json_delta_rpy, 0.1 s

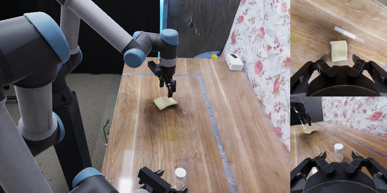R 551 -265 83, 58 70 -42, 77 -64 0, 85. L 549 229 82, -1 0 -100, -40 92 0, 85. Camera 469 -711 772, -2 79 -61, 100 2 0

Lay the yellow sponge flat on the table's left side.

{"done": true}
